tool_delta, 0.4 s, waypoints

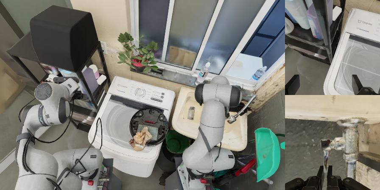R 832 1139 593, 99 10 -6, 6 2 100, 9. L -387 844 516, -1 88 47, 100 1 2, 88. Camera 1438, 0 85 53, 100 -1 0

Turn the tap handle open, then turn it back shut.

R497496525494507501491 L500500500500500500501
